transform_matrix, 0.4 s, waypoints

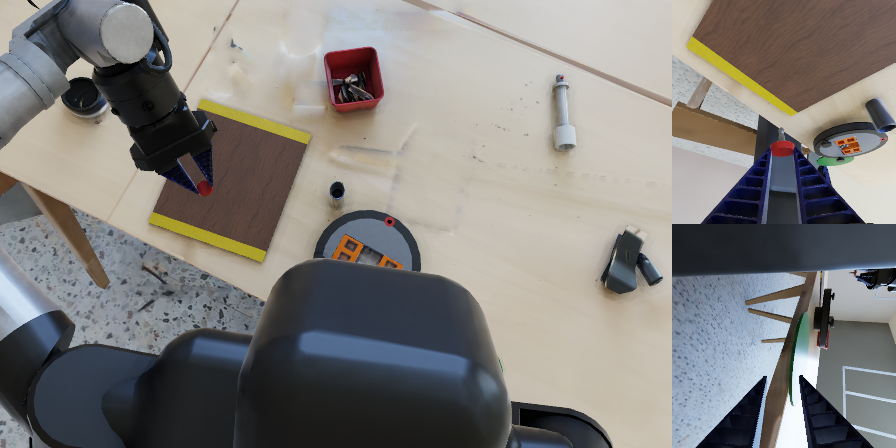R -14 -263 1, 65 70 -31, 21 22 95, 34. L 309 239 141, -37 -29 -88, 62 -79 0, 23. Camera 92 -1 983, 21 3 -98, 14 -99 0
right matrix: -0.734 0.208 0.647 -0.014 0.679 0.224 0.699 -0.263 0.001 0.952 -0.305 0.001; gripper: 0.034
left matrix: 0.695 0.617 -0.368 0.309 0.543 -0.787 -0.292 0.239 -0.470 0.003 -0.883 0.141; gripper: 0.023

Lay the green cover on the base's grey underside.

right matrix: -0.733 0.207 0.648 0.015 0.680 0.226 0.697 -0.235 -0.002 0.952 -0.307 0.002; gripper: 0.029
left gripper: 0.000
